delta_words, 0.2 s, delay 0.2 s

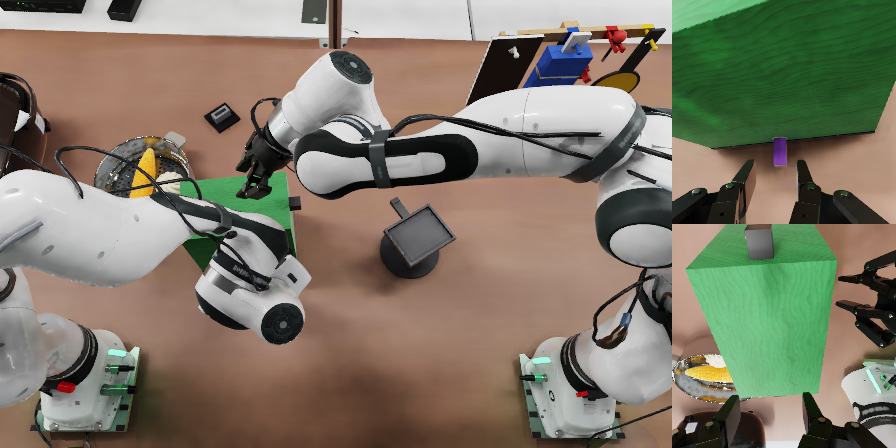R -179 803 461, -57 82 -6, 10 0 -100, 57. L -177 1008 338, -28 81 51, 96 28 8, 37. Camera 1105, 1 91 42, 100 -1 0

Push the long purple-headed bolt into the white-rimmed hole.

R left 3 up 1 away 2 tipaway 0 close 1 L left 2 up 38 near 12 tipnear 1 ccw 1 open 1
